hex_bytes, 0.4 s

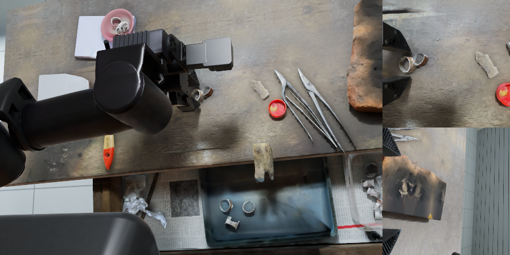R 152 724 213, -17 61 78, 98 3 19, 103. L -266 846 276, 0 100 0, 2 0 -100, 39. Camera 869, -30 93 22, 95 30 0

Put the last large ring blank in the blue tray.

8008008008008008000007FC80E84A8008008009D5
